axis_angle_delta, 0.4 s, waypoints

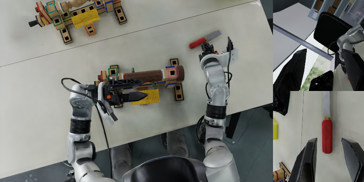R 376 -273 49, 72 -21 -66, -69 -16 -70, 31. L 241 -3 246, -14 -96 22, -46 -13 -88, 50. Camera 146 32 834, 16 -4 -99, -22 -98 0

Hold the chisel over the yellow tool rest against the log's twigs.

right position: 0.2 0.7 0.2; rotation: -0.52 -0.28 0.80 2.0; gripper: 3.0
left gripper: 5.0
